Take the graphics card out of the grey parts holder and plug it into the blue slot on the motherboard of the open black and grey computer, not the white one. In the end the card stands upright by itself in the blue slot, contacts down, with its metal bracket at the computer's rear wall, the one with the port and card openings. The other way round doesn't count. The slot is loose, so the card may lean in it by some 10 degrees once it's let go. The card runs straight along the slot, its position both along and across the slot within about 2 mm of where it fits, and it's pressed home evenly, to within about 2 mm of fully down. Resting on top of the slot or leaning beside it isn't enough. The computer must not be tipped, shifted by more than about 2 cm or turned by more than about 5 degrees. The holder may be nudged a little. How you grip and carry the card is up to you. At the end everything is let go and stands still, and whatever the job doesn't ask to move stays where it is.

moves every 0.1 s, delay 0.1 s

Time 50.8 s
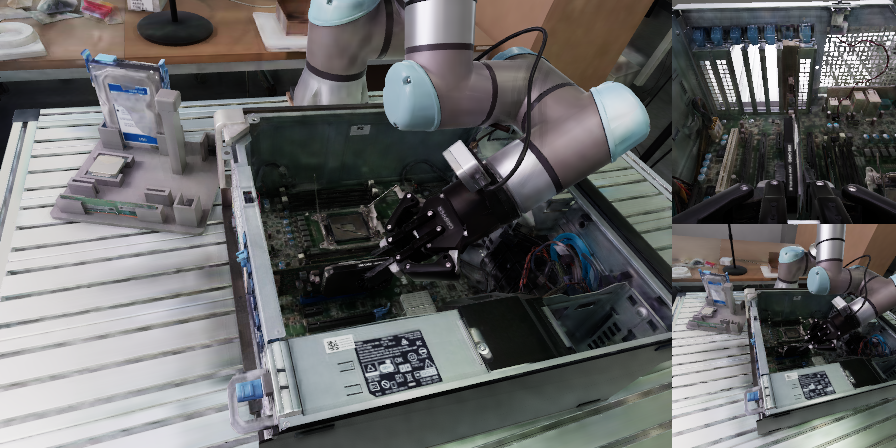C546 R523609333427565479475504597016

R500502500
R500502500
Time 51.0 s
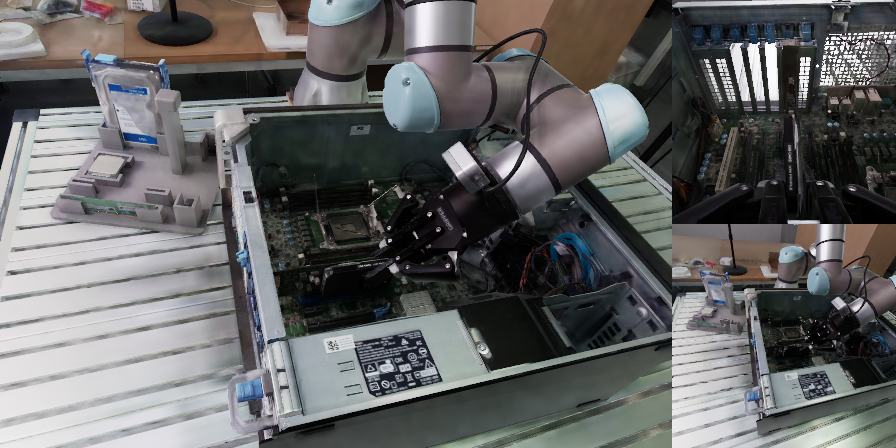C546 R523609333427565479475504597016

R500502500
hold
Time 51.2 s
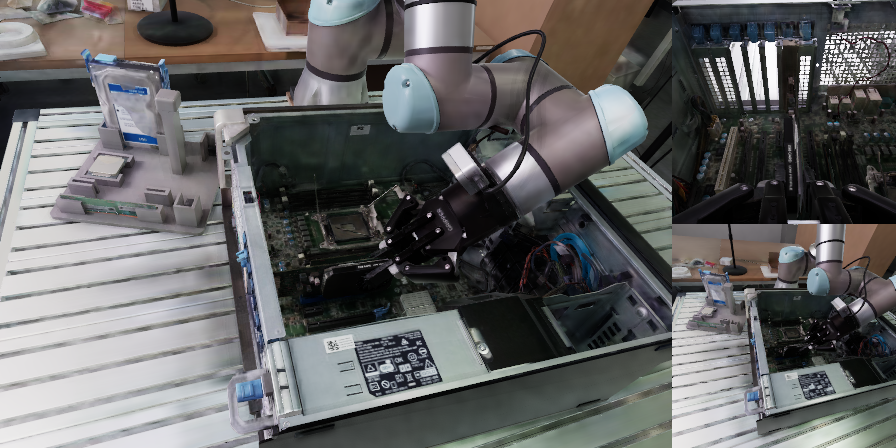C546 R523609333427565479475504597016

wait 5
R500501500
R500502500
hold
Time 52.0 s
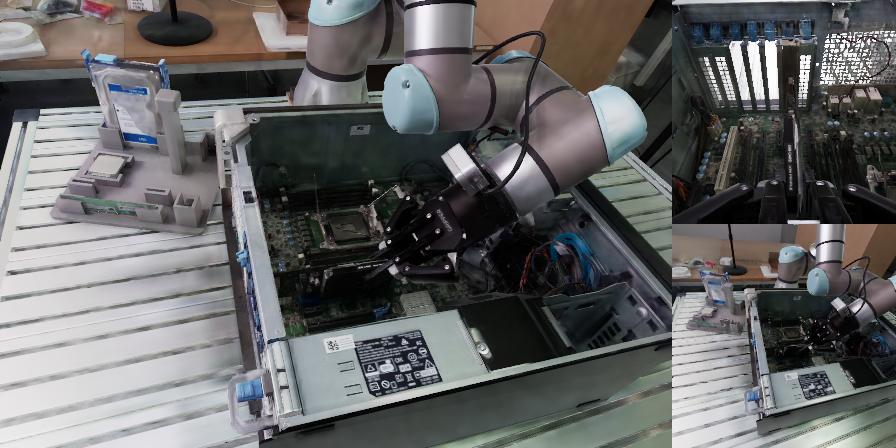C546 R523609333427565479475504597016

hold
hold
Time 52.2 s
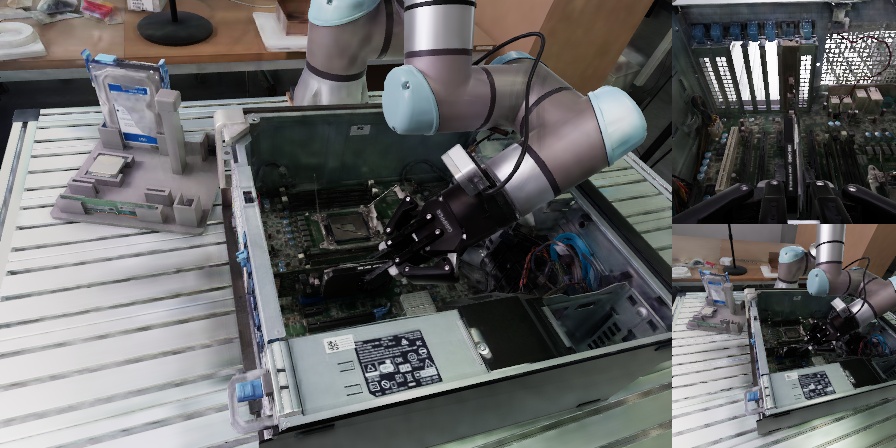C546 R523609333427565478475504597016

hold
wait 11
R500501501501500500532
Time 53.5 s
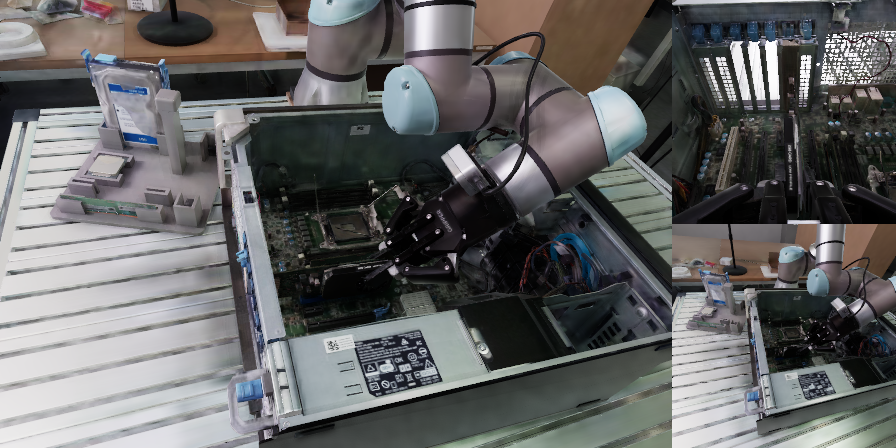C546 R523609333427565478475504597016

R500500501501500500532
R501493501501500500532
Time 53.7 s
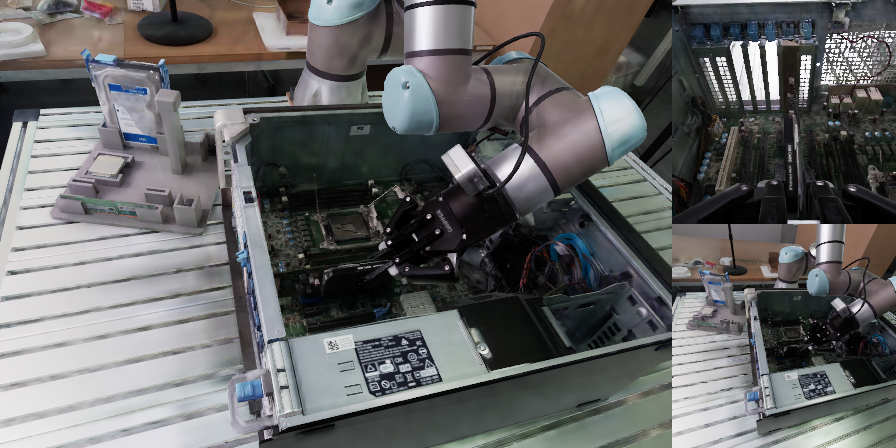C546 R523610334427565479475503597024

R501485500500500500523
R510472502500500500511
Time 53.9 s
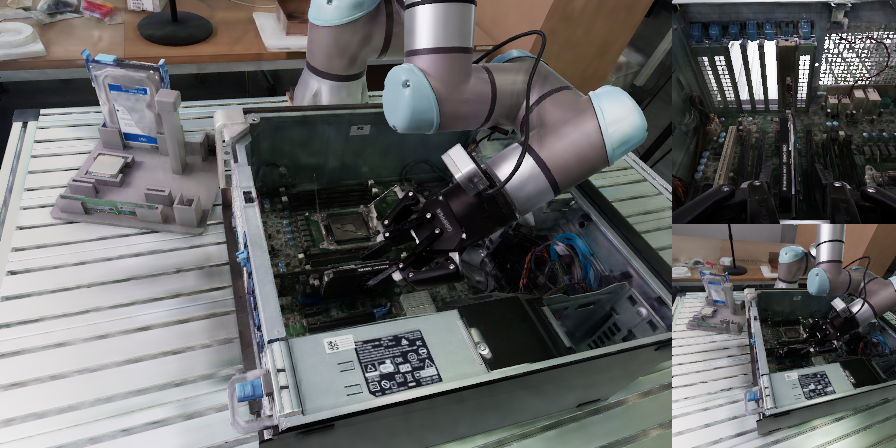C546 R523608334427565479475503597048

R519465505
R529457507
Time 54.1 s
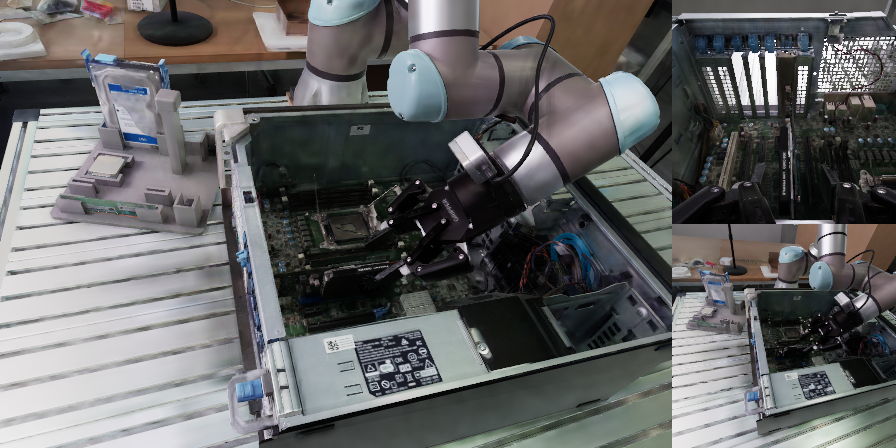C546 R526602335427565480475502597048

R532456508
R529461507
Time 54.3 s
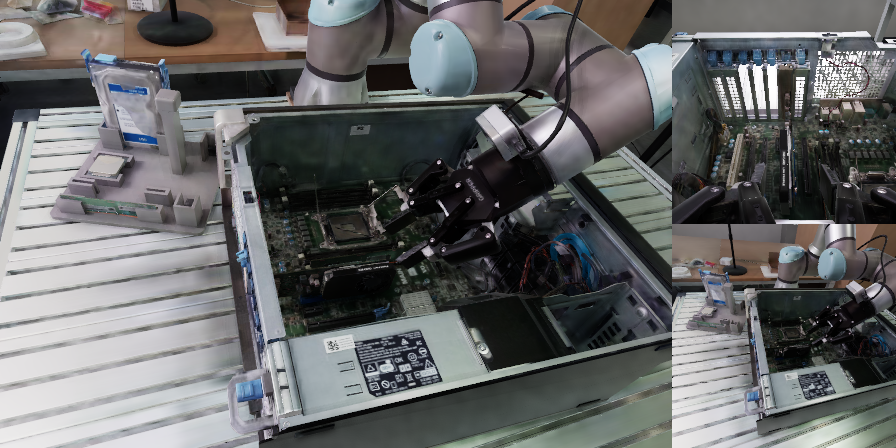C546 R532594336427565480475502597048

R524468506
R515480504
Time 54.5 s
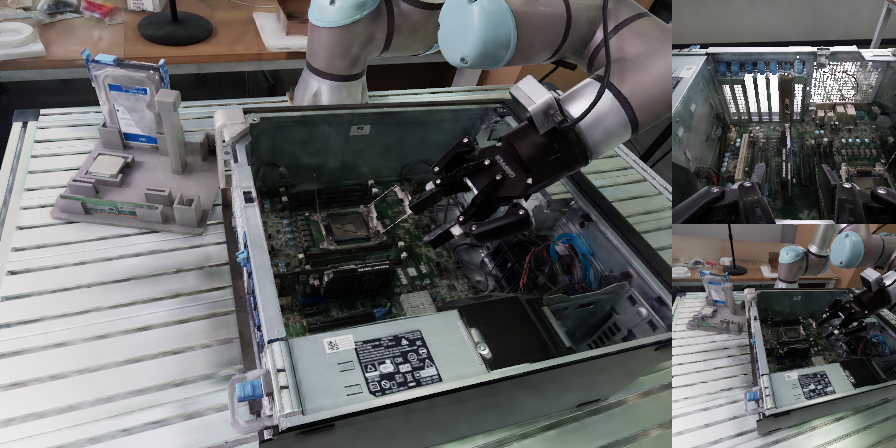C546 R536588337427565480475502597048

R510487502
R504495501
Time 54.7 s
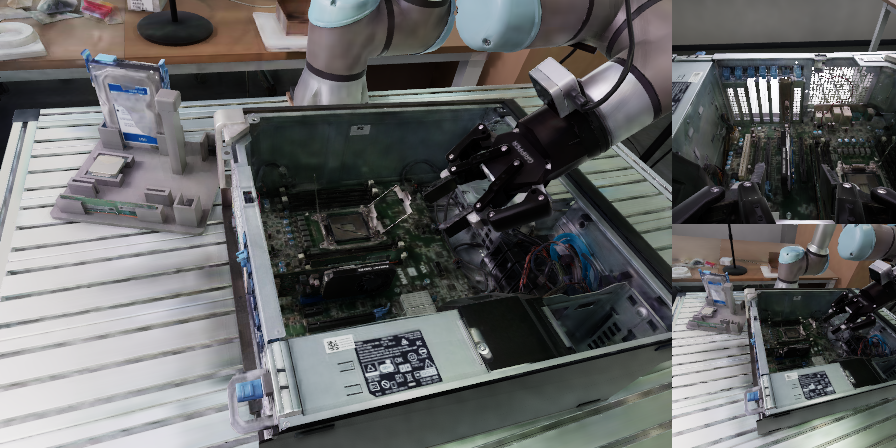C546 R538586338427565479475502597048

R503497500
hold
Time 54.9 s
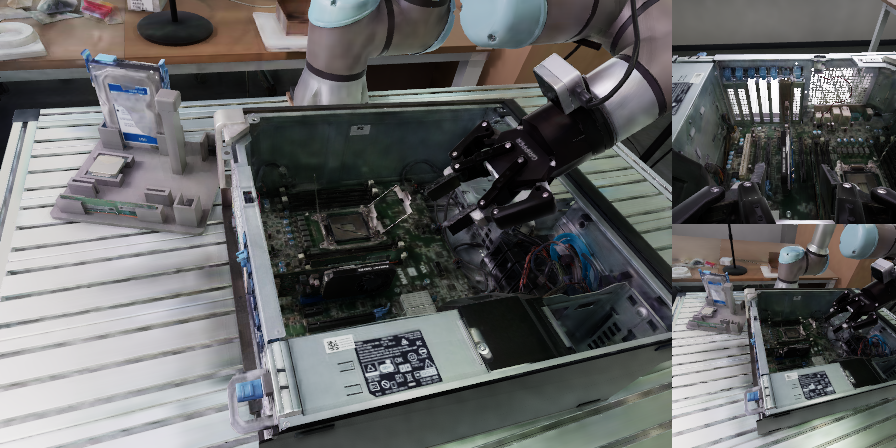C546 R539585338427565479475503597048

hold
hold
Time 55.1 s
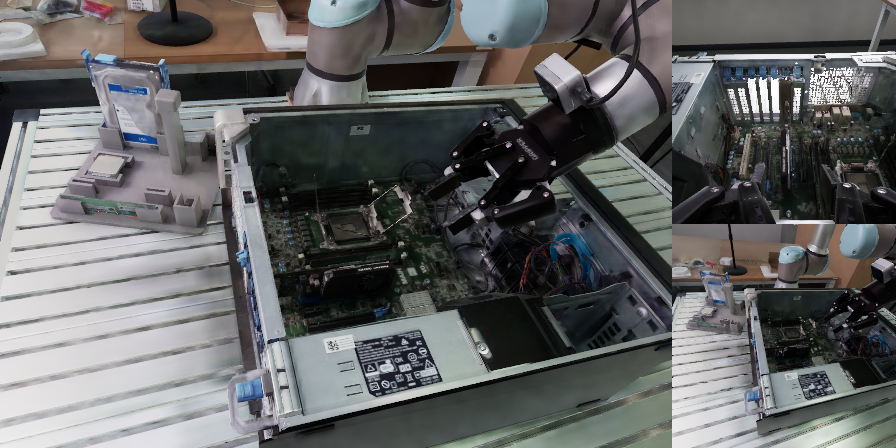C546 R539585338427565479475503597048

hold
hold
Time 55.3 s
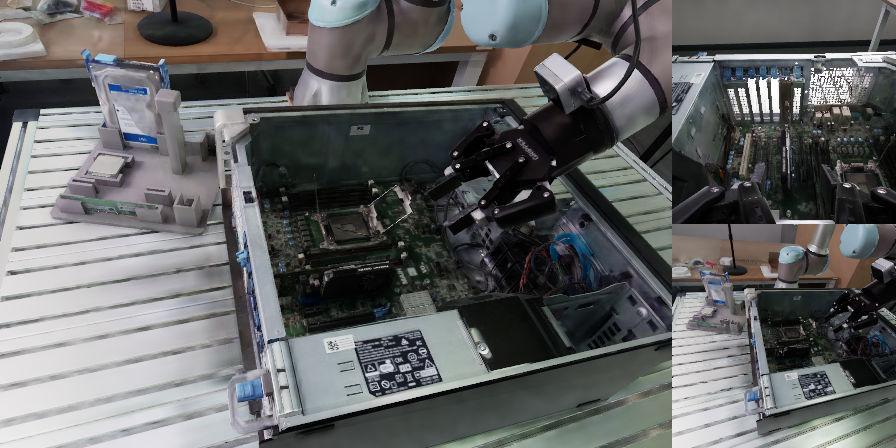C546 R539585338427565479475503597048

hold
hold
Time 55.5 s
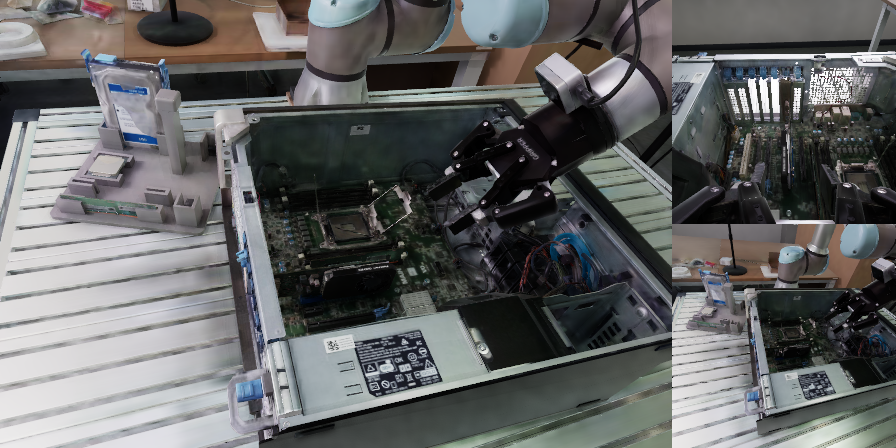C546 R539585338427565479475503597048

hold
hold
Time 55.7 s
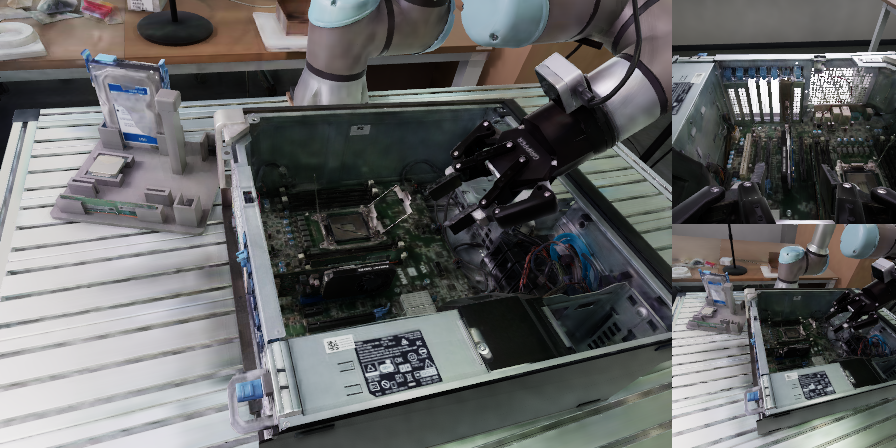C546 R539585338427565479475503597048

hold
hold
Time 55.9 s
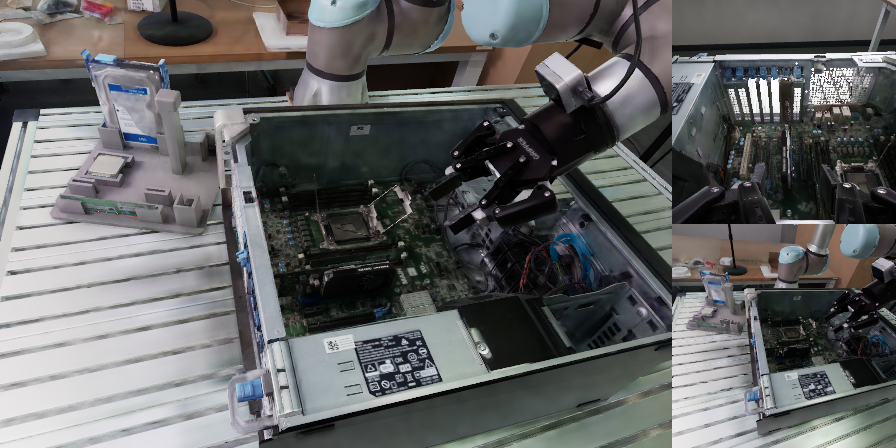C546 R539585338427565479475503597048

hold
hold
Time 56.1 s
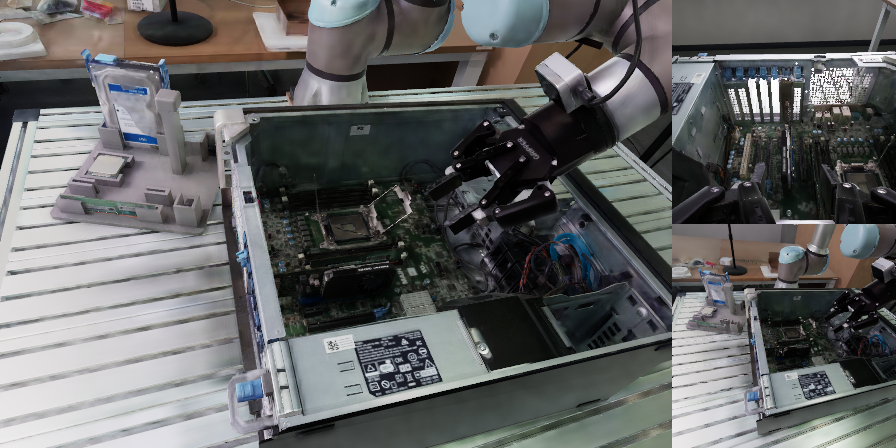C546 R539585338427565479475503597048

done
